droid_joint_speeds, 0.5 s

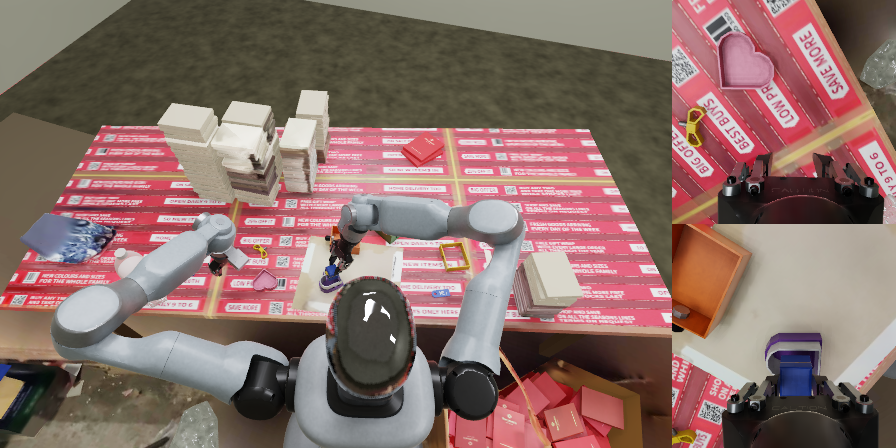R joints -129 -73 91 91 -125 23 52, 417 81 83, -15 30 -94, -89 -45 -1, 35. L joints 79 27 -38 -113 -2 -1 65, 397 432 111, 15 21 -97, -82 57 0, 46. Camera -154 36 1192, 56 3 -83, 3 -100 -2

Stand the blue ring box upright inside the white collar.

[0.01, -0.03, -0.02, 0.00, -0.03, 0.04, 0.00, 1.00, 0.00, 0.00, 0.00, 0.00, 0.00, 0.00, 0.00, 0.54]
